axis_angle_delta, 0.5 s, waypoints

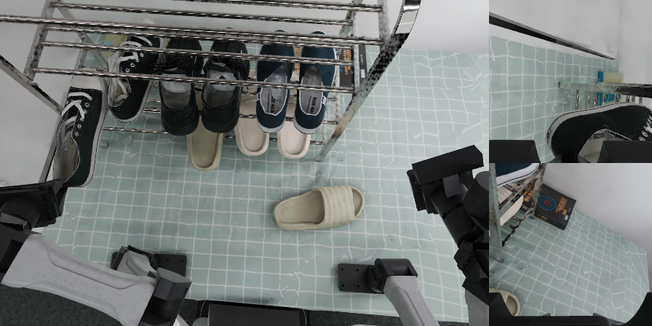R 204 -323 282, 81 -3 -59, 26 -88 40, 49. L 155 423 276, 62 28 -73, 76 2 65, 16. Camera 23 48 915, 30 1 -96, 5 -100 0

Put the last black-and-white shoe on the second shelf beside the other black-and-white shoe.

right position: 0.0 0.0 0.0; rotation: -0.37 0.75 0.55 0.1; gripper: 4.9
left position: 9.3 1.3 2.7; rotation: 0.31 0.65 0.70 7.8; gripper: 0.0
